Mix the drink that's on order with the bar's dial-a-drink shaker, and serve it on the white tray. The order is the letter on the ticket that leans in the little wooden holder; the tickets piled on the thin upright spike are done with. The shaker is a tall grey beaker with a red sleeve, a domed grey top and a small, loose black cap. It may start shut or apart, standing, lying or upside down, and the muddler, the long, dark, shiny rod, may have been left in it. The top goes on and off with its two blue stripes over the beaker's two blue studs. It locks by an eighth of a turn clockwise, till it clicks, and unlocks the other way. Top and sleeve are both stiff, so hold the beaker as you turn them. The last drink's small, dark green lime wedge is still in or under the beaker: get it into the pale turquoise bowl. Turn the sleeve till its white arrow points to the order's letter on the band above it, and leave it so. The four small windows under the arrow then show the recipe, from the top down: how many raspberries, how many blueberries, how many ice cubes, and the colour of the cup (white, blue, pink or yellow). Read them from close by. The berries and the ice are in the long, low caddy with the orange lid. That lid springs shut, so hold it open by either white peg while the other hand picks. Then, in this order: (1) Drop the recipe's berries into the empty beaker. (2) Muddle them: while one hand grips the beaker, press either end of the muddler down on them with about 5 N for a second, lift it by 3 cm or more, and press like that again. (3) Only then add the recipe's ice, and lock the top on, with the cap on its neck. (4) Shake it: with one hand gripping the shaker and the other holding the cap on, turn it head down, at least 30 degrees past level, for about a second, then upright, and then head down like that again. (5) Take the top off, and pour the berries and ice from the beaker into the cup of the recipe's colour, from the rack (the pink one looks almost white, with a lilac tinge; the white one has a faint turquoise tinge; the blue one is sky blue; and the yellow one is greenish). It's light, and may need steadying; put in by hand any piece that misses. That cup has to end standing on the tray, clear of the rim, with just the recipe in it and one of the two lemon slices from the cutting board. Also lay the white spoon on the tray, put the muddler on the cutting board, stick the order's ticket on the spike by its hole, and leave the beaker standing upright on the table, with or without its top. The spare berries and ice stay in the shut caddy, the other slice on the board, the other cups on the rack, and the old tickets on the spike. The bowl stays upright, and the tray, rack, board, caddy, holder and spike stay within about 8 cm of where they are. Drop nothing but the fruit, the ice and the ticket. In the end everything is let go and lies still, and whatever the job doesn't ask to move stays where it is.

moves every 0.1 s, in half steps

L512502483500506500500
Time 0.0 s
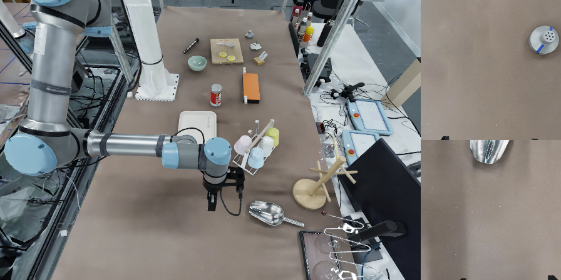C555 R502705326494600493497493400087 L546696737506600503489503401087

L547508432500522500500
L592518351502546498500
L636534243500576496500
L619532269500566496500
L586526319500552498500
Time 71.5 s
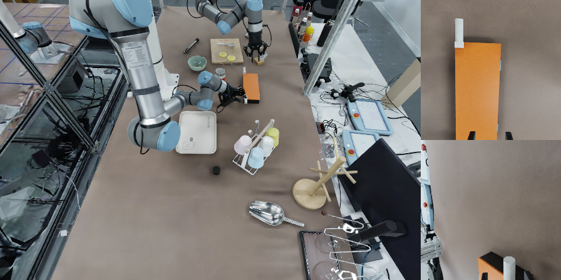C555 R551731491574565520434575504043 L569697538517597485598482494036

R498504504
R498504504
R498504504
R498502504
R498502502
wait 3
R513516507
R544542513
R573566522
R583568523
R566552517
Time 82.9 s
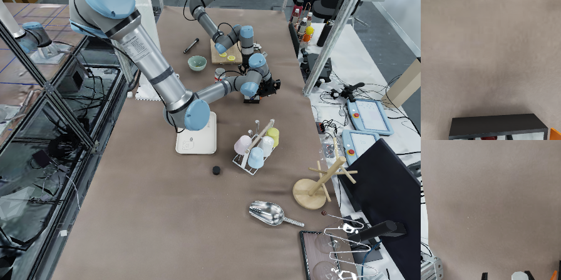C555 R592721492547586522412547505043 L568745560517597485598482494036

hold
hold
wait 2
L500498500500500500464
L500498500500500500464
L500498500500500500464
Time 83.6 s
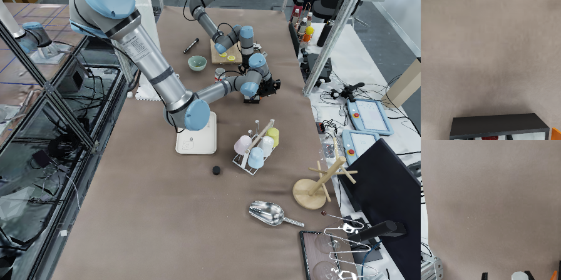C555 R592721492547586522412547505043 L567745560517597485598482494030

hold
L500498500500500500476
L500500500500500500482
L500500502500500500482
L500500502500500500482
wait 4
L497482506
L493460509
L489428513
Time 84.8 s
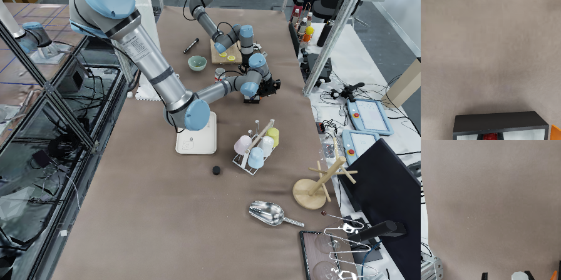C555 R592721492547586522412547505043 L567743560517597485598482494018

L486402516
L487386513
L491378511
L495362507
L498348504
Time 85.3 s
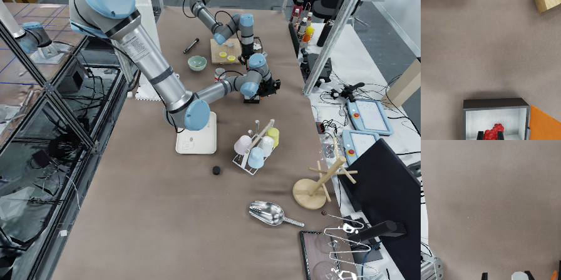C555 R592721492547586522412547505043 L565727561517597485598482494018

L500336502
L500328502
L502322502
L502318498
L502360500
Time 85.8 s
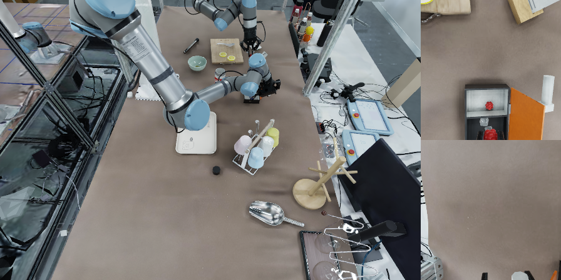C555 R592721492547586522412547505043 L565701562517598485598482494018

L500404498
L500444498
L500470498
L502484498
L502490498
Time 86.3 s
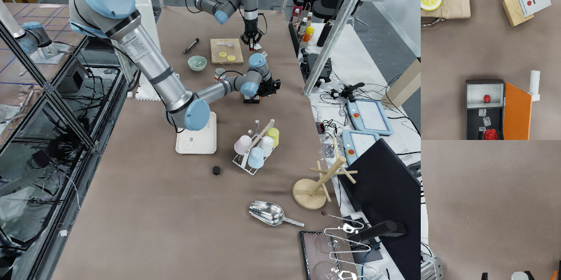C555 R592721492547586522412547505043 L565692562517598485598482494018

L502494498
L502496498
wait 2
L474514481
L404548436
L312584384502500502490
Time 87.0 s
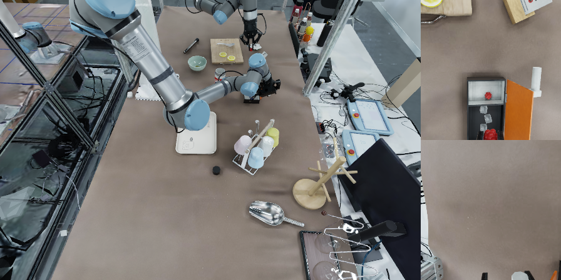C555 R592721492547586522412547505043 L561693559517597485598482494018

L321580393
L260592372
L314566406
L286564401498500500490
L310550419
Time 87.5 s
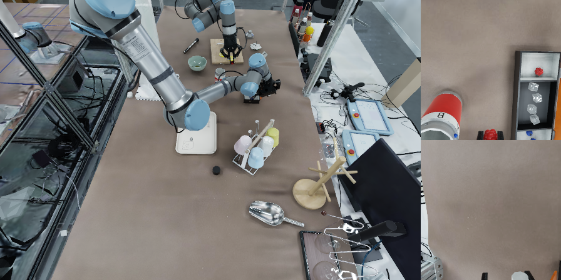C555 R592721492547586522412547505043 L531705542516598486598483494018

L354536440
L401524463
L444514482
L471510493
L484508498
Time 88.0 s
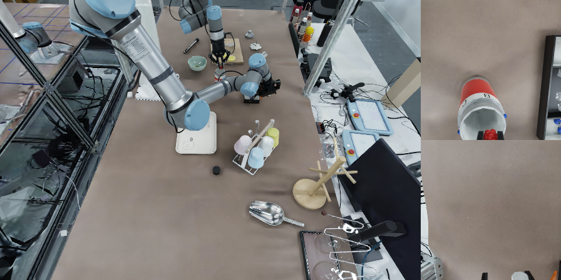C555 R592721492547586522412547505043 L517708535517597484598482494018

L492506501
L494506501
L496506502
L496506502
L496506502
L496506502
L496504500
hold
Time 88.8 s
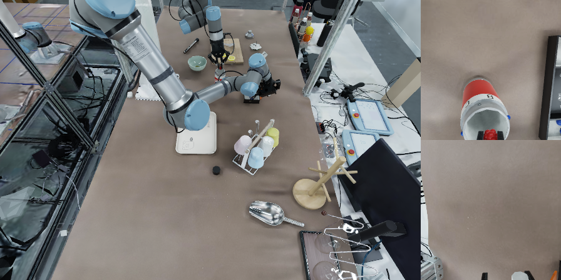C555 R592721492547586522412547505043 L516708536516597485598483494018

hold
hold
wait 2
L502498500500500500518
L502498500500500500518
L502498500500500500518
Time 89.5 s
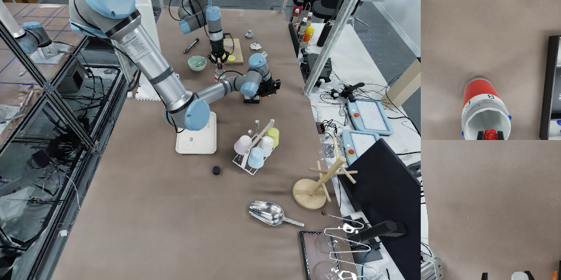C555 R592721492547586522412547505043 L516709536516597485598483494020

L502498500500500500518
L502498500500500500514
hold
hold
hold
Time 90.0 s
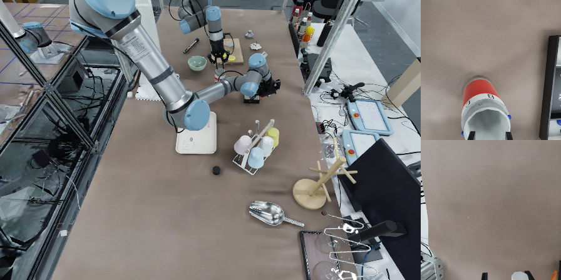C555 R592721492547586522412547505043 L516708536516597485598483494036

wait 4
L498486500
L498472500
L498472500
L498476500
L498486500
L500492500
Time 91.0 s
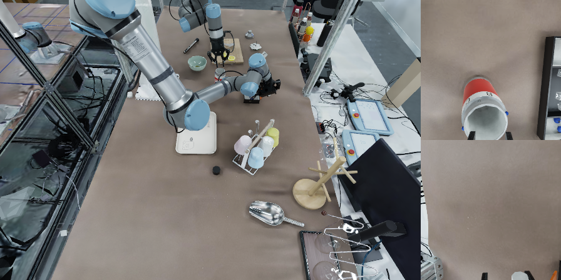C555 R592721492547586522412547505043 L516705536516598485598483494036

L500496500
hold
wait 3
L526502501
L575504508
L602504511
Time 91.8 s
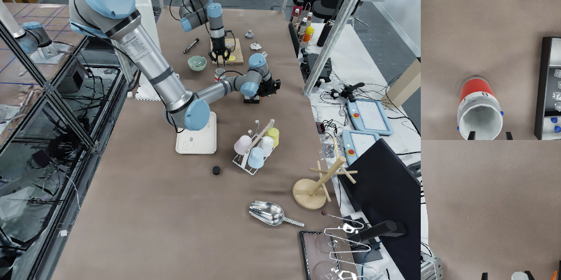C555 R592721492547586522412547505043 L519705536516597485598483494036

L590502510
L565500509
L537500506
L518500502
L508500501
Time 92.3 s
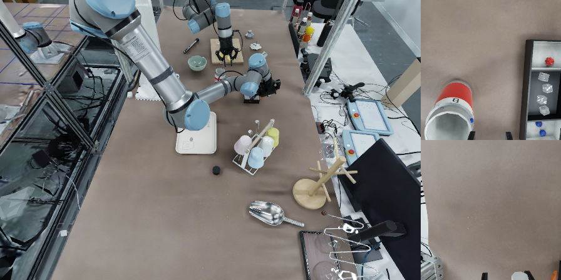C555 R592721492547586522412547505043 L528705537516597485598483494036

hold
hold
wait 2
L516514502
L562546511
L624588532
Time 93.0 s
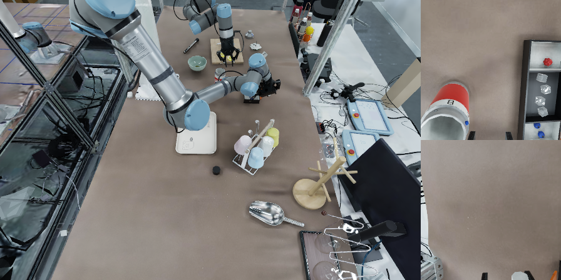C555 R592721492547586522412547505043 L531707538516597485598483494036

L686626561
L662610558
L683620584
L676612599
L654596595
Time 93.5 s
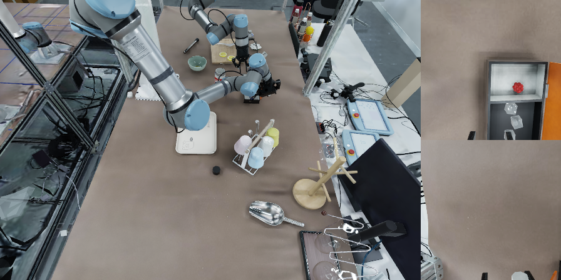C555 R592721492547586522412547505043 L557724548516597485598483494036

L611568576
L570542550
L537522528
L518510514
L509504507
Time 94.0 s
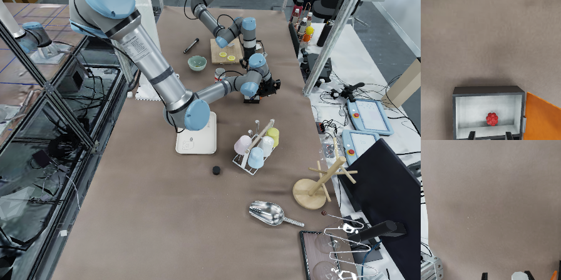C555 R592721492547586522412547505043 L568731555516597485598483494036

L504502504
L502500502
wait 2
L504518496
L513556488
L518594482
L516606480
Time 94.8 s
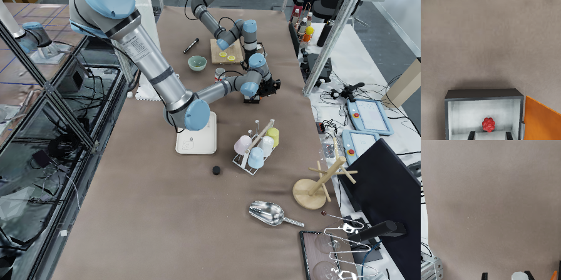C555 R592721492547586522412547505043 L570736555516597485598483494036

L510586483
L505558489
L499534492
L497518494
L496508496
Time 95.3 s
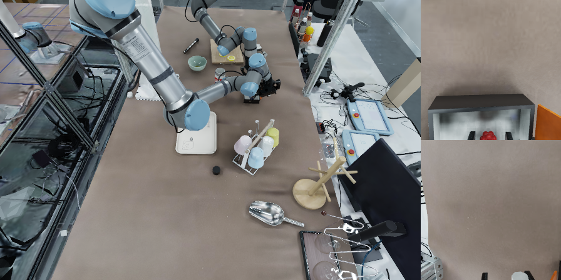C555 R592721492547586522412547505043 L572745553516597485598483494036

L496502498
hold
L496498498
L498496498
L498496500
L498496500
L498496500
L498496500
L498496500
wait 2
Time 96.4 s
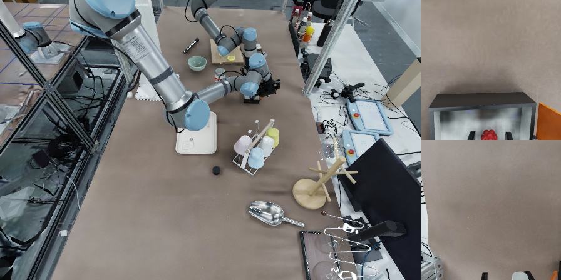C555 R592721492547586522412547505043 L571745553516597485598482494036

hold
hold
hold
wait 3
L500502500500500500464
L500502500500500500464
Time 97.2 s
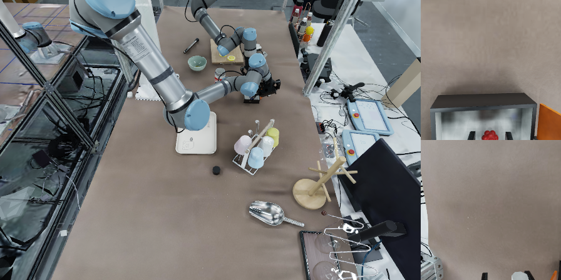C555 R592721492547586522412547505043 L571745553516598485598483494036

L500502500500500500464
hold
L500500498500500500476
L500500498500500500482
L500500498500500500482
L500500498500500500482
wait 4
L496478502
L493458507
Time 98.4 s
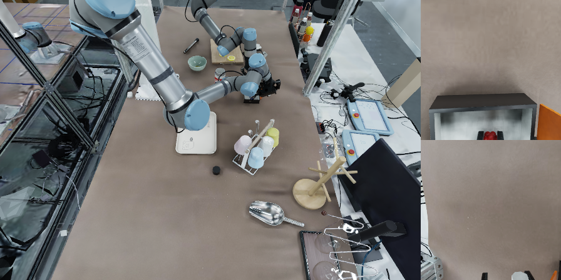C555 R592721492547586522412547505043 L571745553516597485598483494018

L487426512
L484398516
L490382515
L491376511
L495360509
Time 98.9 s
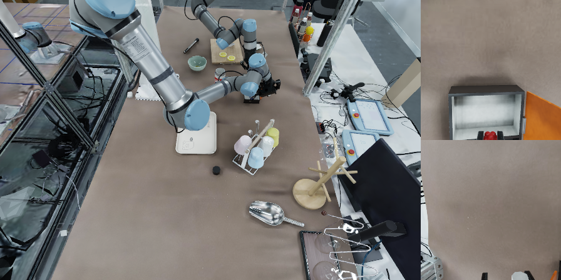C555 R592721492547586522412547505043 L569731554516598485598483494018

L499346506
L500332504
L500324504
L500320504
L500358500
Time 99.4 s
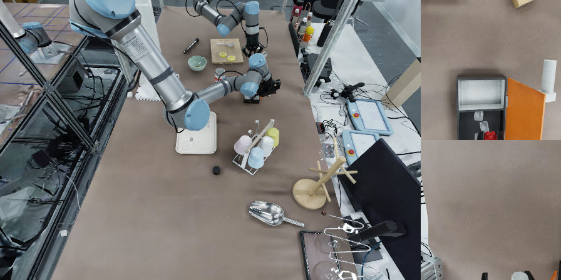C555 R592721492547586522412547505043 L569707555516598485598483494018

L500358500
L502398500
L502428500
L502454500
L502474500
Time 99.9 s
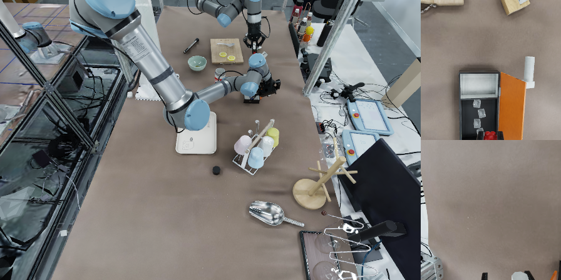C555 R592721492547586522412547505043 L569694555516598485598483494018

L502484498
L502490498
L502492498
L502492498
L502492500
L500494500
L500494500
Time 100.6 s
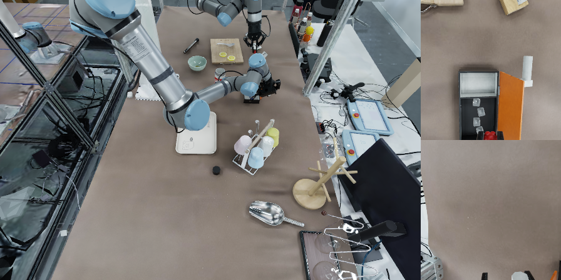C555 R592721492547586522412547505043 L569692555516598485598483494018

hold
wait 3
L470516485
L394550450502500500490
L292588409
L306584419
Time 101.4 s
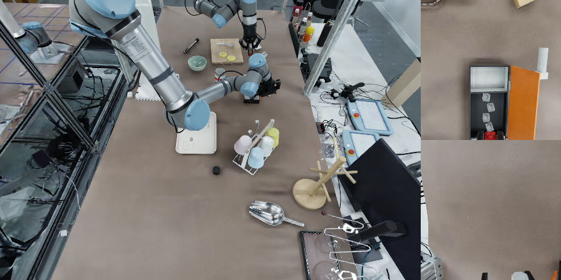C555 R592721492547586522412547505043 L558696549517597485598482494018

L242592404
L301566432
L273562431
L299548446498500500490
L347534461
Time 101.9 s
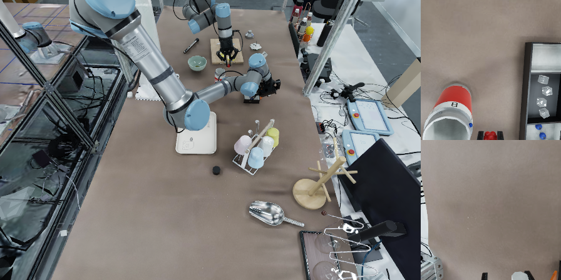C555 R592721492547586522412547505043 L526706538517598485598482494018

L397522477
L442514488
L469510495
L484506500
L492506501
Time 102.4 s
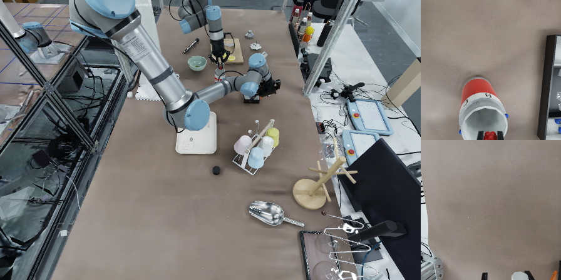C555 R592721492547586522412547505043 L516708535517597484598482494018

L494504503
L496506502
L496506502
L496506502
L496504500
L496504500
L498504500
L498504500
L498504500
L498504500
L498504500
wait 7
L500498500500500500518
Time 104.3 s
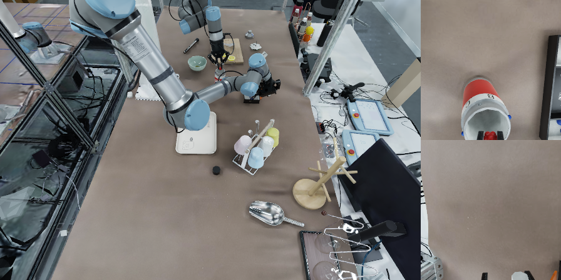C555 R592721492547586522412547505043 L516709536516597485598482494018

L500498500500500500518
L500498500500500500518
L500498500500500500518
L500498500500500500514
hold
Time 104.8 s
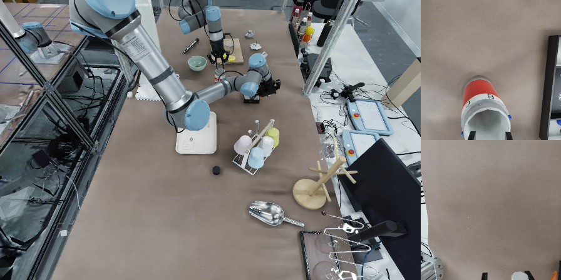C555 R592721492547586522412547505043 L516709536516597485598482494036

hold
hold
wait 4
L500486500
L500472502
L500454502
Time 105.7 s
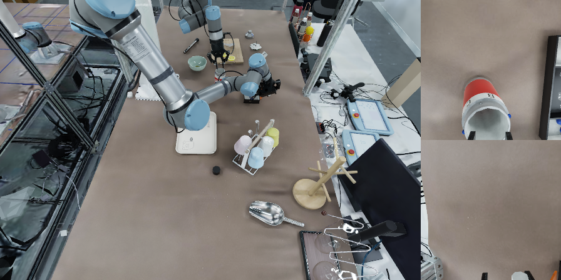C555 R592721492547586522412547505043 L516707536516597485598483494036

L502440502
L500418500
L500402500
L500418500
L500440500
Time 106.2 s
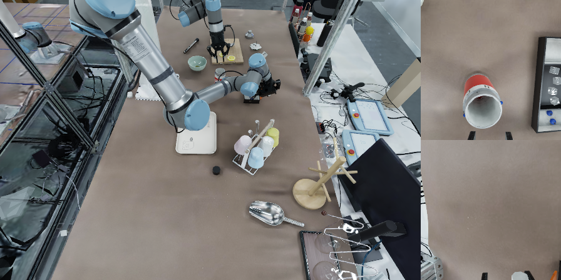C555 R592721492547586522412547505043 L516696536516597485598482494036

L502466500
L502482500
L502492500
L500496500
hold
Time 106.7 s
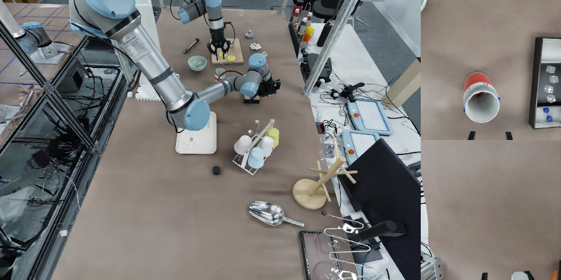C555 R592721492547586522412547505043 L516692536516597485598482494036

hold
L506504495
L518516482
L540534463
L564554440
L590576419
L612594407
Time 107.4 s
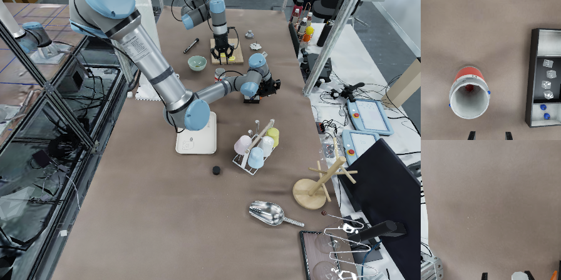C555 R592721492547586522412547505043 L522698529516597485598482494036

L629606399
L644616399
L652618404
L656618416
L651612431
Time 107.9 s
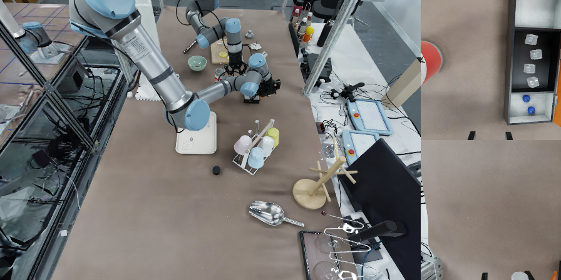C555 R592721492547586522412547505043 L543715514516597485598483494036

L643602446
L630590459
L612574473
L591558484
L567542490
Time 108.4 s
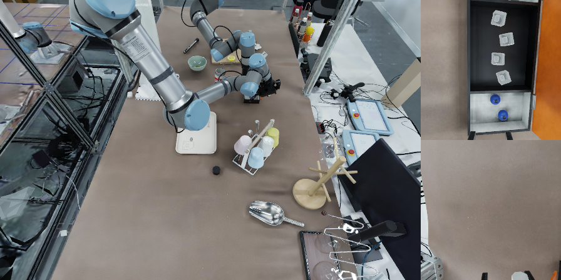C555 R592721492547586522412547505043 L562729508516597485598483494036

L544526495
L526514499
L514506500
L508502501
L504502500
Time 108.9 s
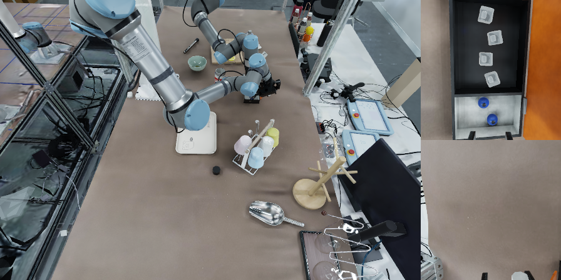C555 R592721492547586522412547505043 L566731508516597485598483494036

hold
hold
hold
L504508498
L509530493
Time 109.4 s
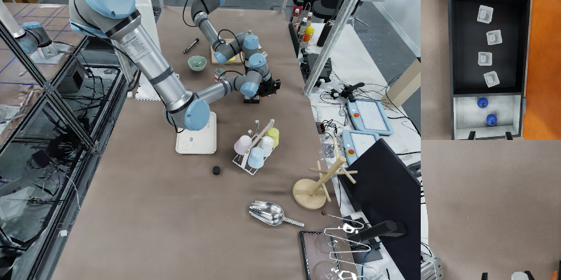C555 R592721492547586522412547505043 L566732508516597485598483494036

L515558488
L516580484
L512590485
L507580487
L501556492
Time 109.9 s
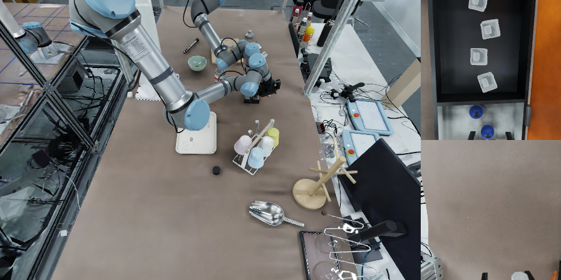C555 R592721492547586522412547505043 L569742506517597485598482494036

L500536496
L496520498
L496512498
L496506498
L496504496
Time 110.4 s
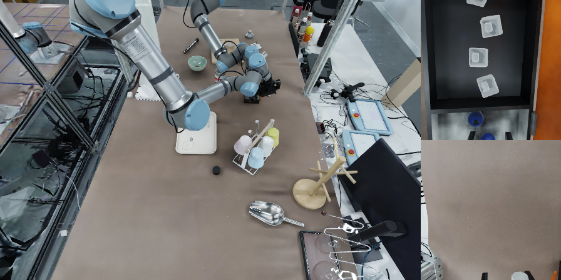C555 R592721492547586522412547505043 L569745506517597485598482494036

L496502496
L496502496
L496502498
L496502498
L494502499
L494502499
L494502499
L494504501
L496506500
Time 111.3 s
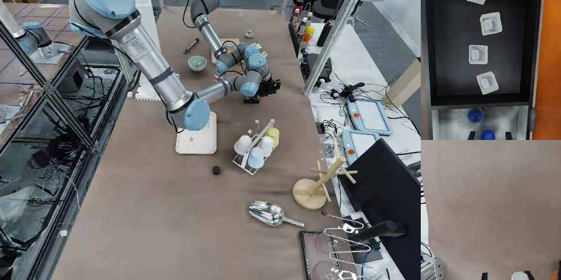C555 R592721492547586522412547505043 L569744505517597484598482494036

L496506502
L496506502
L498506502
L498504502
L498504502
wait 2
L500502500500500500464
L500502500500500500464
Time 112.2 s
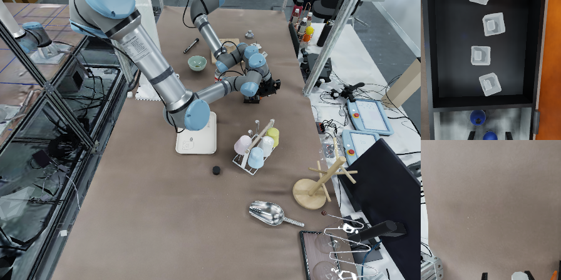C555 R592721492547586522412547505043 L569745505516597485598482494036

L500502500500500500464
hold
L500500500500500500476
L500500500500500500484
L500500500500500500484
L500500500500500500484
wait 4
L496478502
L493458505
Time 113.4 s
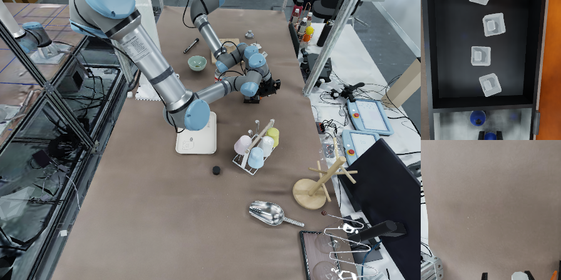C555 R592721492547586522412547505043 L568745505517597485598482494016

L487426512
L486400516
L490380517
L496368515
L497350510
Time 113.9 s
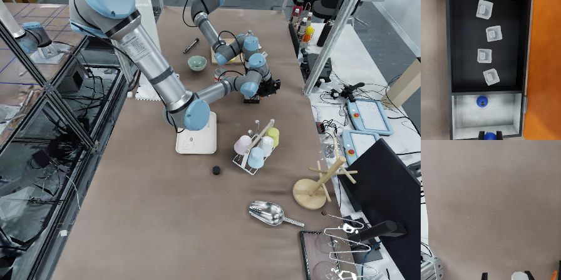C555 R592721492547586522412547505043 L566731507516597485598483494016

L501334508
L503320506
L503358506
L503354506
L502348504
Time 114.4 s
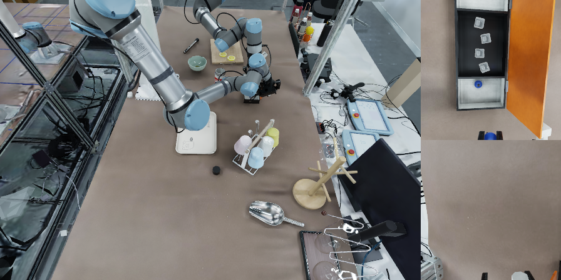C555 R592721492547586522412547505043 L566708507516597485598483494016

L502332504
L504316502
L502352500
L502348500
L502390500
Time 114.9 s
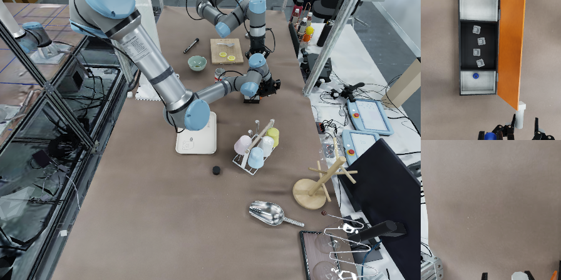C555 R592721492547586522412547505043 L566685507516598485598483494016

L502420500
L502450500
L502472500
L502482500
L504488500
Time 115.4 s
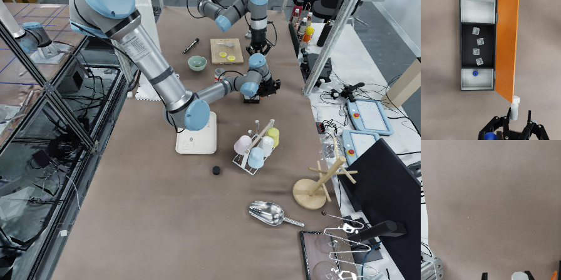C555 R592721492547586522412547505043 L566678507516598485598483494016

L504490500
L502494500
L502494500
L502496500
L502496500
L502496500
L502496500
L502496500
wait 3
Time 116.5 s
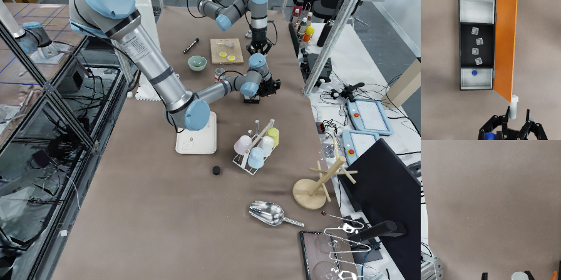C555 R592721492547586522412547505043 L566677507516597485598482494016

L487514506
L452550522
L400596545
L340644577502500502490
L359626568
